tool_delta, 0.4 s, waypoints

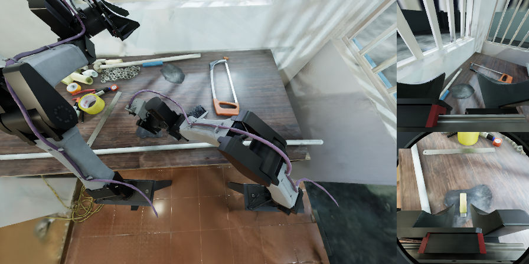R -243 519 232, -86 44 26, 29 -1 96, 42. L -248 262 532, 80 -11 59, 59 -3 -81, 87. Camera 571, -1 94 34, 100 1 0

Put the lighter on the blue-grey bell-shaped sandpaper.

R547500438500501500501 L501500500501499501500
